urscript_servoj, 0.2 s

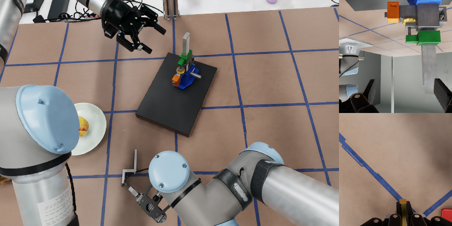R joints 129 -83 128 -135 -92 -99, 257 2 54, 0 0 -100, 67 74 0, 9. L joints -89 -141 -42 -139 38 -33, 660 37 249, -47 -80 -39, 86 -51 0, 80. Camera 171 -20 808, 41 4 -91, -2 -100 -5
servoj([2.2482, -1.4407, 2.2255, -2.3492, -1.5982, -1.7203]) # right
rq_move(228) # right
servoj([-1.5572, -2.4604, -0.7321, -2.4245, 0.6649, -0.5711]) # left
rq_move(24) # left

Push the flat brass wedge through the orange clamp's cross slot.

servoj([2.2498, -1.4377, 2.2251, -2.3470, -1.6080, -1.7387]) # right
rq_move(254) # right
rq_move(25) # left
